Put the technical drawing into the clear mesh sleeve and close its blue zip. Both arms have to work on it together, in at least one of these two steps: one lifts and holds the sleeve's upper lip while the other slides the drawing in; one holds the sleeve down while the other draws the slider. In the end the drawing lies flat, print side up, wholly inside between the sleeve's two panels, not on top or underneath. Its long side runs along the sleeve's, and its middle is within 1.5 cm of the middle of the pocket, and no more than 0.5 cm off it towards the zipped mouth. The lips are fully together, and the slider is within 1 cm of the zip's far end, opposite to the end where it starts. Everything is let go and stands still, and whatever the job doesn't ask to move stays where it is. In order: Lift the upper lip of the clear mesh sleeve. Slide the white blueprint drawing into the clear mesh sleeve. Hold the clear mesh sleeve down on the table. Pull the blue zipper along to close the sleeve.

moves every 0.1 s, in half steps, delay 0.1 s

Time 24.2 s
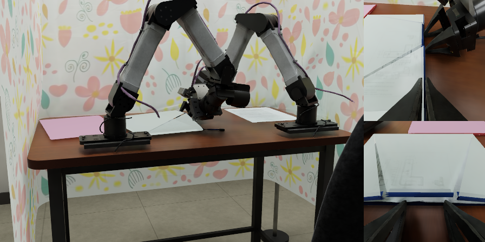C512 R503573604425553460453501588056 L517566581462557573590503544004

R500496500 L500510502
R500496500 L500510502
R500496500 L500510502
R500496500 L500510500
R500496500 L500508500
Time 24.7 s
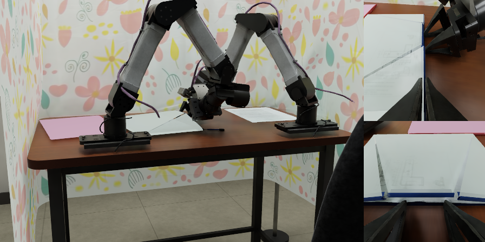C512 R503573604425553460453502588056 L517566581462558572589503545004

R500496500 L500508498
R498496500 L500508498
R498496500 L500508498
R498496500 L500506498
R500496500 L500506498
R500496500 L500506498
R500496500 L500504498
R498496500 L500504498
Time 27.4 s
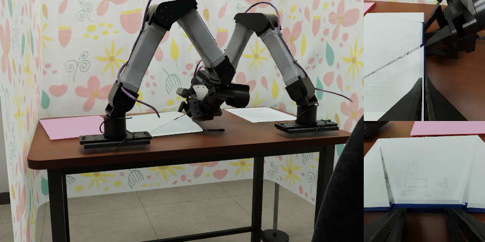C512 R502573601426553458452504588056 L517567581462558572589503545005

R488502510
R488502510
R488500510
R488502510
R488500510
R490500511
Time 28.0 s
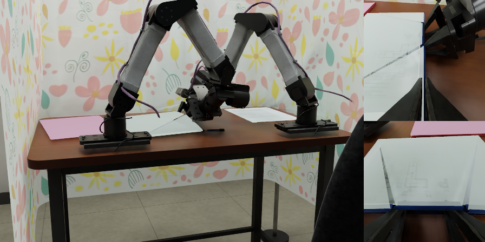C512 R501573602426553458453503588056 L517567581462558572589503545004

R491500509
R493500505
R495502503
hold
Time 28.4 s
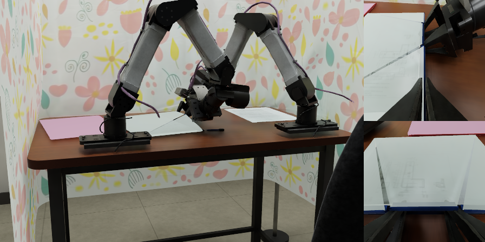C512 R500573603426554460454502589056 L517567581462558572589503545004

hold
hold
hold
R508494501
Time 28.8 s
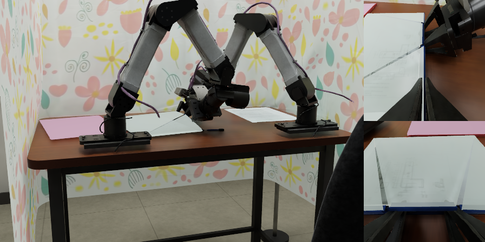C512 R500573603426553460454502589056 L517567581461558572589503545004

R514488504
R540484518 L500504500494500497496
R564480528 L500504500493500495496
R569478527 L502504500495500495496
R575466514500504498500 L499506506487500490496
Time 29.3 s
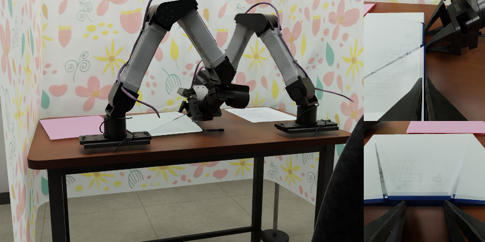C512 R505573608425554462455500589056 L517567582462558572589504545004

R578456494502506498500 L496508512480500487496
R585456473502510498493 L495510517472500482496
R584460466504514499493 L495510521471502479496
R581470460506518499493 L495506521472502482496
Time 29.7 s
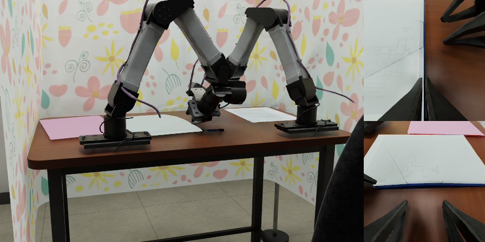C512 R515566607423554466458497591049 L516571583466571562589504545004

R573478457509520497500 L497500520476504482496
R566484452509524497495 L502494510484504487516
R558488450509526497500 L506494501488504488516
R553494447509526497495 L507480497493504493512
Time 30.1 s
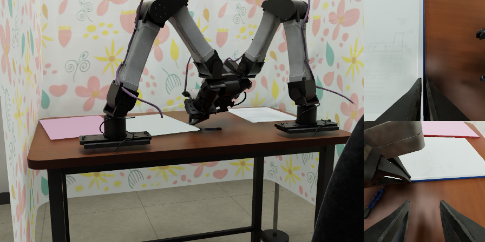C512 R526563598420555476467493594043 L515571587470577557590503544019

R547496445510526498500 L499464496495500495500
R543500446510528498495 L481458481491500493517
R541504446510530498500 L460452472487498490517
R529506472507524497500 L461454480493498491509
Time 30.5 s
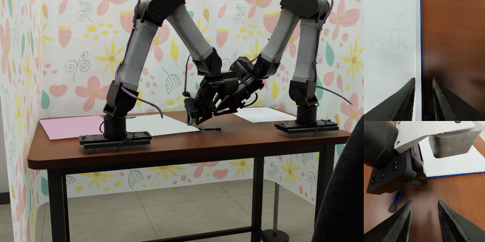C512 R532562588418556487476487596037 L514570583473582551591504542035

R527512468505522497500 L454464483495496493517
R526514466504518499500 L448480484494494497517
R529514458506516499500 L446486480494496497509
R520504473506512501500 L457482491
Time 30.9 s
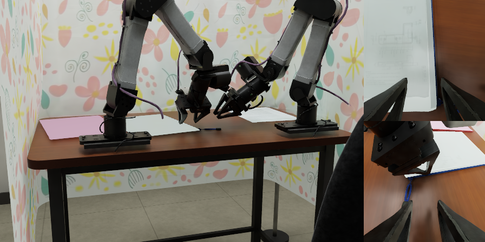C512 R536565581419559494482485597037 L509569578477586545591503541052

R510500485505512505493 L466480497501496496517
R513508496504518501493 L480476499503498494517
R518518489504516499500 L482476497505498495510
R517514493504516499500 L484474502507498493500
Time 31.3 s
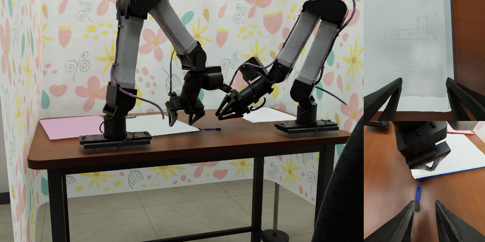C512 R535565576418557496483483597031 L504570575476588540591505542069

R516510498504516501500 L484476502507498493500
R514508500504518501500 L485476504507496493500
R516510498504516501500 L487476506507496493500
R516510500504516501500 L491476509509496493500
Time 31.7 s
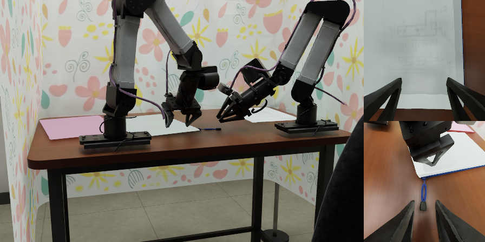C512 R536565573418557499486481597031 L502571573477590538591505542069

R515508508504514501500 L492474511511498496500
R514504512502512500500 L498474514511498496500
R512504514502510500500 L500472516513498496500
R515504510502510500500 L500472516513496496500
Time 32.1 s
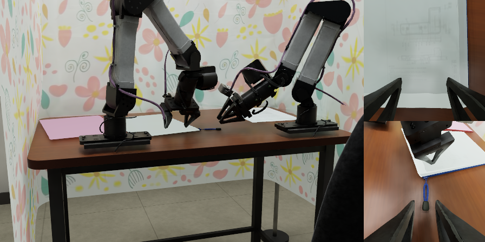C512 R536566573418557501488481597031 L501571572478590537591506542069

R515506510502508500500 L499472518513496496500
R513506508502506500500 L500476516513496496500
R507504505 L496484514510498500500
L496490510508498501500
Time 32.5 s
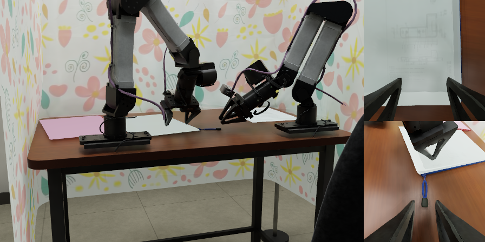C512 R538567574418557504490480598031 L501568574480590540591501542069

L495496505
L497498504
hold
hold
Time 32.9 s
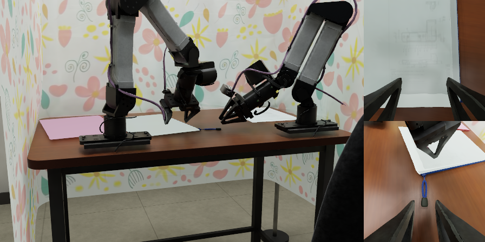C512 R538566574418557504491480597031 L501567574479588542591502542069

hold
hold
R490514502 L496508499
R479524505 L492516499
R473528506499500504500 L488518498498498500500
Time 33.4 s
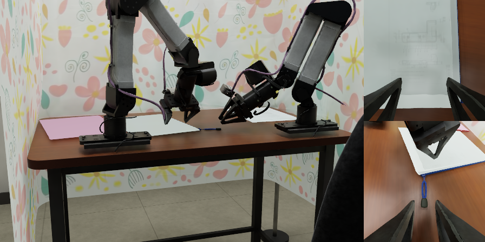C512 R537569574419558504491480598031 L500568574479588542590501543069

R471514506501498508500 L492516501
R469494507504498515500 L498514502
R481502505503500509500 L502518498
R487502504 L502516498
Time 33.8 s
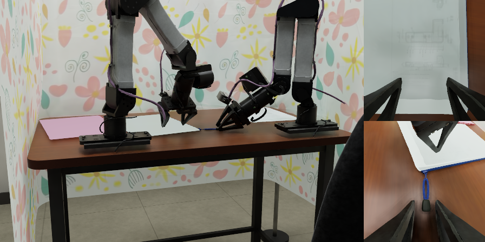C512 R535572574418556504491480598031 L498570574479588542590501544069

R493504503 L499518494
R498506502 L496518489
R498508500 L492522487
R498510500 L492520487
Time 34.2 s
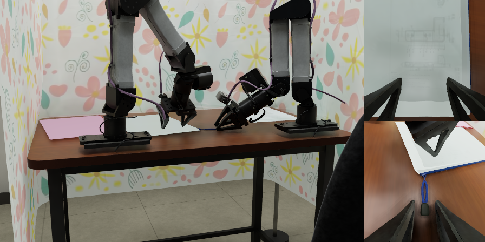C512 R534572575416555504491480598031 L497571574479588542590500545069

R500510500 L496518487
R502510500 L496518485
R502510498 L498518486494502501500
R502510498 L497518483492502501500
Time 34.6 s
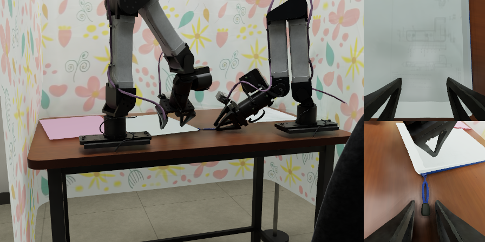C512 R533572575416554504491480598031 L497571574478587544590500545069

R502510498 L498518484492502501500
R504510501 L497518483492500501500
R504510499 L498518484491502503500
R504510499 L496518485491500503500
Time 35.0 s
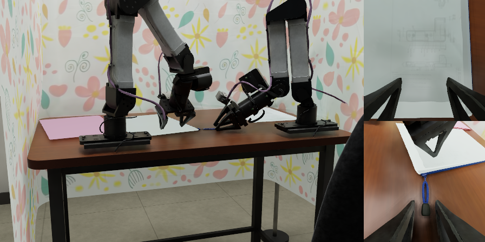C512 R533572575416554504492479597031 L497571574478587544590499544069

R504510499 L496518485490500500500
R504510501 L496518485490500500500
R504510499 L498516486492500501500
R504510499 L498516486491502503500
R504510499 L498516486491500503500
R506510499 L498516486492500501500
R506510499 L498516488492500501500
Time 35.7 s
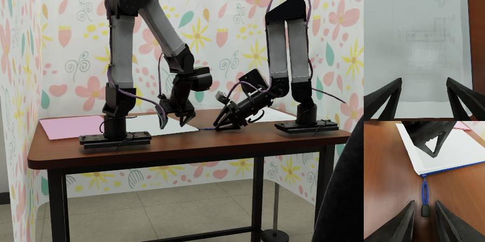C512 R533572575416554504492479597031 L497571574478587545590500544069

R506510499 L498516488492500501500
R507510497 L496516487492500501500
R507510497 L498516488492500501500
R506510499 L496516487492500501500
R506506499499500496491 L496516485492500501500
R506502499499500496491 L496516485492500501500
R506502499501500496489 L496516485492500501500
R506502501501500496493 L496516487492500501500
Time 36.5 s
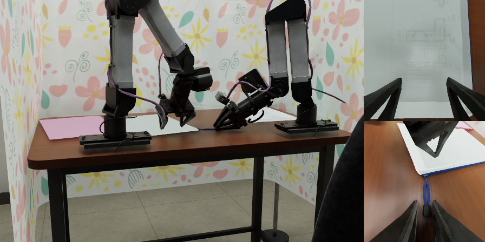C512 R533573575416555503491480598019 L497571574478587545590500544069

R506502501 L496516487490500500500
R504500501 L496516485490500500500
R504500499 L498516486490500500500
R504500499 L498516486490500500500
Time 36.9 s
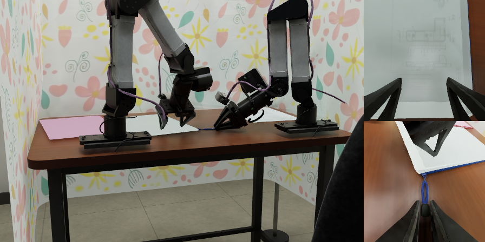C512 R533573575417555504491480598016 L497571574478586545590500544069

R504500499500500500485 L498516486490500500500
R504500499500500500485 L500516486492500501500
R502500498500500500487 L500516488492500501500
R502500498500500500487 L498516488492500501500
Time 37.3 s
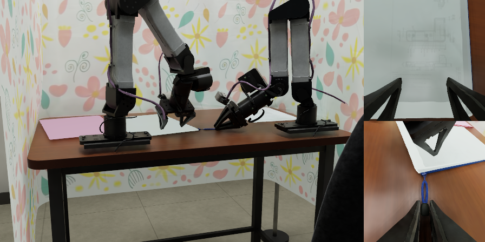C512 R533573575417556504491480598014 L497571574478586545590500544069

R502500498500500500487 L498516488492500501500
L498516488490500500500
L498516488490500500500
L498516488490500500500
L500516486492500501500
L500516486492500501500
L498516488490500500500
L496516487490500500500
L498516486490500500500
L496516485490500500500
L496516487490500500500
L496516485490500500500
L496516485490500500500
L496516485490500500500
R498490502500500486508 L496516485490500500500
R497482504503500470500 L496516485490500500500
R495478509502500462500 L496516485490500500500
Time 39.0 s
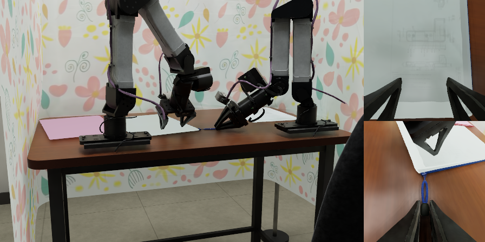C512 R534572575420560504490480597015 L498571575479586546590498544069

R488478514502500460500 L494516485490500502500
R482486526502500472500 L493516483490500502500
R479490533502500484500 L493516483490500502500
R475492541503500494500 L493516483488500502500
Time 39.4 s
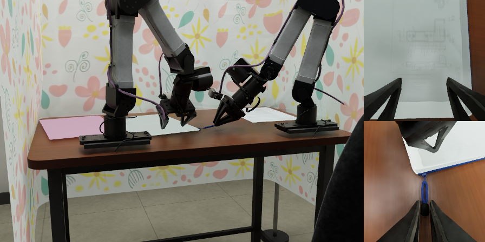C512 R532570577431572504487481597014 L498571575479586546590498544069

R470492548 L495516483488500502500
R465492555 L495516483488500502500
R462490561 L495516483488500502500
R459486567 L493516483488500502500
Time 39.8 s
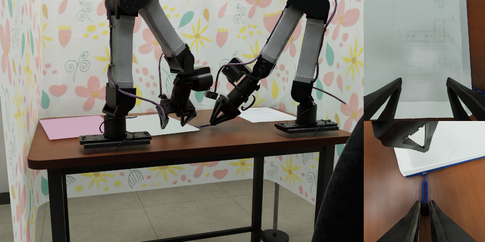C512 R529571584432574504487483598014 L498571575479586546590498544069

R457486568 L495516483488500502500
R454484572506498503500 L495516483490500502500
R454484574505498505500 L495516483490500502500
R452482577505498505500 L495516483488500502500
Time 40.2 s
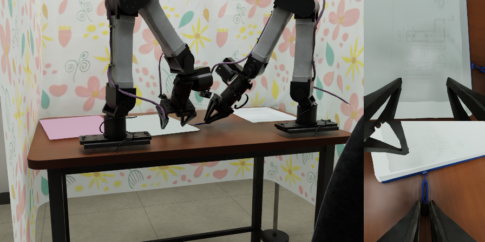C512 R525571593433574504487484598014 L498571575479586546590498544069

R449482579505498505500 L493516483488500502500
R446482585505498505500 L495516483490500502500
R446482589505498505500 L495516483488500502500
R445484593505496507500 L495516483490500502500
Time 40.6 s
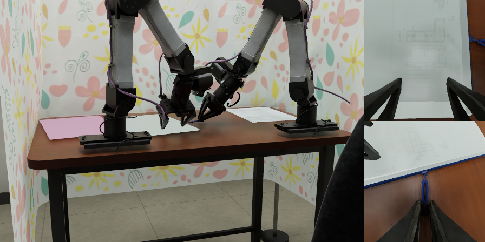C512 R519571605434575504487484598014 L498571575479586546590498544069

R443484592505496509500 L495516483490500502500
R457484568505496509500 L495516483488500502500
R455486568507496509500 L495516483490500502500
R452486574507496509500 L495516483490500502500
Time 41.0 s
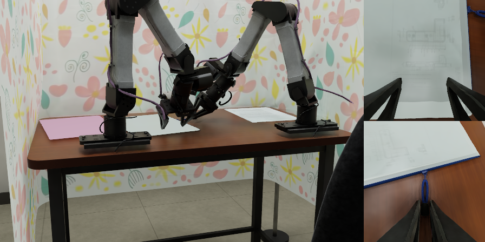C512 R514571615433574503487484598014 L498571575479586546590498544069

R455486570507498509500 L493516483488500502500
R452486576507496509500 L495516483488500502500
R449486579505496509500 L495516483488500502500
R452486574505496509500 L495516483490500502500
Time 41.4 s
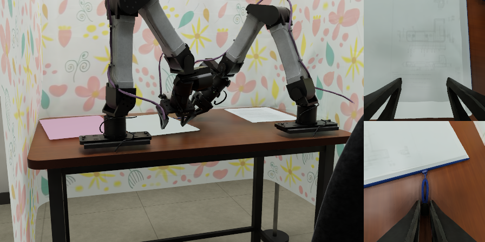C512 R509572625432574504488484598014 L498571575479586546590498544069

R452486576505496509500 L495516483490500502500
R455486570505496509500 L495516483488500502500
R452486572505496509500 L495516483488500502500
R458488564505496509500 L495516483488500502500
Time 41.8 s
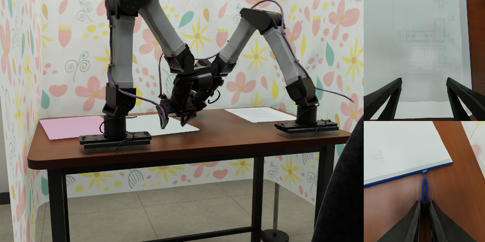C512 R503572635432573504488484598014 L498571575479586546590498544069

R461486553505496509500 L495516483488500502500
R466486547505496509500 L495516483488500502500
R469486542505496509500 L495516483488500502500
R473486532505496509500 L495516483488500502500
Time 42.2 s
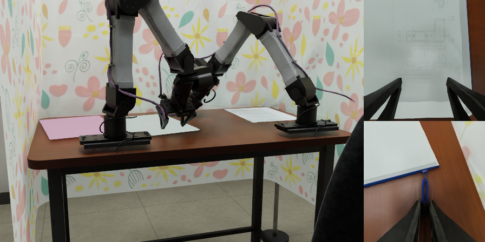C512 R500572641431573504488484598014 L498571575479586546590498544069

R473486528505496507500 L495516483488500502500
R475486531505496507500 L495516483488500502500
R473486532505496509500 L495516483488500502500
R473486532505496509500 L495516483488500502500
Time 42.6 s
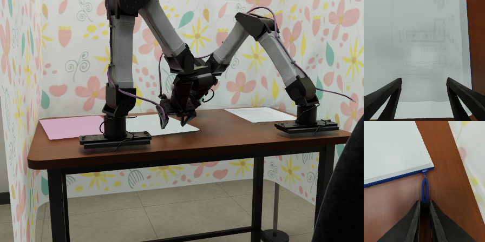C512 R499572643432573504488484598014 L498571575479586546590498544069

R473486530505496509500 L495516483488500502500
R475486529505496509500 L495516483488500502500
R476486525505496509500 L495516483488500502500
R479486521505496509500 L495516483488500502500
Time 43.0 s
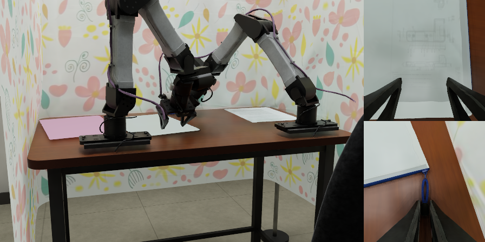C512 R498572645432573504488484598014 L498571575479586546590498544069

R479486519505496509500 L495516483488500502500
R481486517505496509500 L495516483488500502500
R481486517505496509500 L495516483488500502500
R482486513505496509500 L495516483488500502500
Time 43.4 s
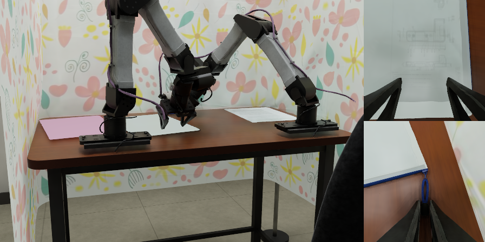C512 R498572646431573503488484598014 L498571575479586546590498544069

R484486510505498507500 L495516483488500502500
R488486510505498507500 L495516483488500502500
R490486511505500507500 L495516483488500500500
R491486509505500505500 L495516483488500500500
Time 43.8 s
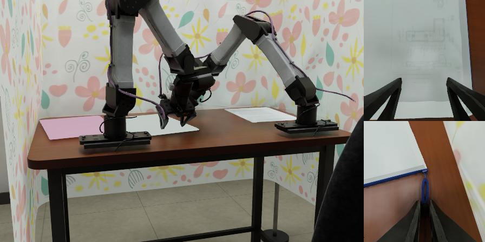C512 R497573646431572503487484598014 L497571575478586547590499544069

R493486509505500505500 L497516483488500500500
R493486509505500505500 L497516483488500500500
R493486509505500505500 L497516483488500500500
R493486509505500505500 L497516481488500500500
R493486509505500505500 L497516481488500500500
R495488507 L497516483488500500500
R495490507 L497516481488500500500
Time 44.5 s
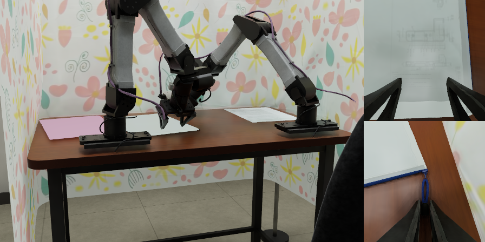C512 R496572646430571503487483598014 L497571575478586547590499544069

R497492508 L497516481488500500500
R499492506 L497516481488500500500
R499494506 L497516481488500500500
R499494506 L497516481486500500500
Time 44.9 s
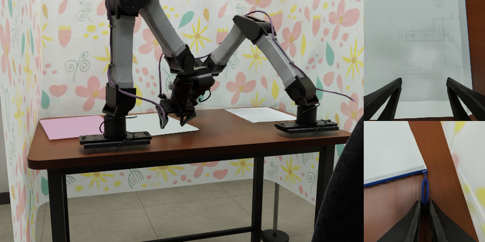C512 R496572646429570503486483598014 L497571575478585547590499544069

R501496506 L497518481486500500500
R501496506 L497518481486500500500
R501496504 L499516482486500500500
R501496504 L499518482486500500500
R501496504 L499518482486500500500
R501496504 L499516482486500500500
R501496504 L499516482486500500500
R499496504 L499516482486500500500
R499496504 L499516482486500500500
R500496502 L499516482486500500500
R499496504 L499516482486500500500
R499496504500502500518 L499516482486500500500
R502496502500502500518 L499516482486500500500
R502500498498500498511 L499516482488500498500
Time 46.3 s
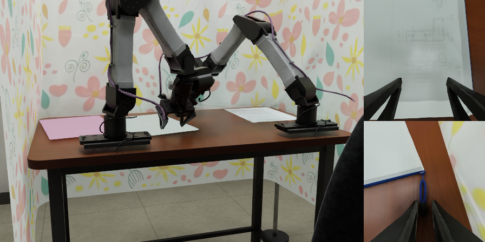C512 R495570649428569506488479597032 L497571575478585547590499544069

R506506489494498497500 L499516482488500498500
R506508487494498497500 L499516482486500498500
R508508489494498497500 L499516480486500498500
R508486489494500497513 L499516480488500498500
R506464489494498497513 L499516482488500498500
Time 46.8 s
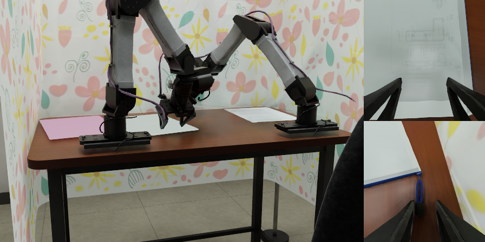C512 R495570649428569506488479597038 L497571575478585547590499544069

R525442480490506498518 L498488486488500498500
R541432470484512500512 L500460490488500498500
R562442453478520499517 L496432487488500498507
R576466439472524498512 L495408493494502499507
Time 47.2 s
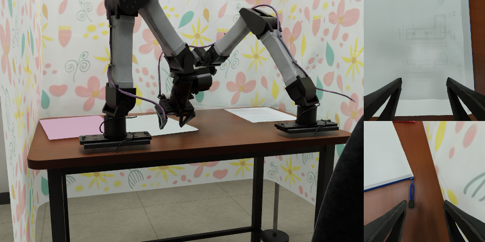C512 R499554650425566512494476597061 L496570572477589539590503544072

R576494429468524495517 L490396500504502499510
R565510431470520495512 L482406501506502499507
R551512443474518496506 L476422500508502503500
R533518459478512497500 L481442505508502503500
